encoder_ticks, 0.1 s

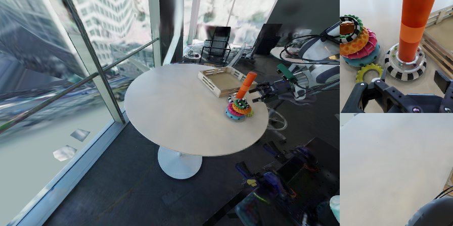R joints -18 26 -17 -128 82 120 35, 525 -168 54, 53 58 -61, 73 -68 -1, 88. Camera 279 510 466, 60 -34 -72, -47 -88 2
1844,2346,1853,592,2981,3419,2448,88

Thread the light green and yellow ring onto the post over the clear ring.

1831,2278,1842,484,3008,3418,2393,88
